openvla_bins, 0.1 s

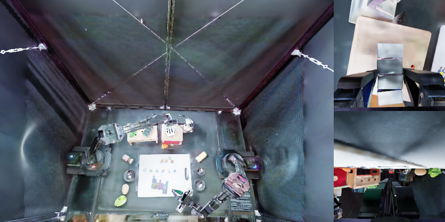R 40 515 1094, -77 -34 54, -58 73 -37, 0. L 24 130 1178, 19 41 89, 19 88 -44, 37. Camera 1252, 4 -44 -90

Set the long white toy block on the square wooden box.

128 128 128 128 128 128 0 128 128 127 128 128 128 105
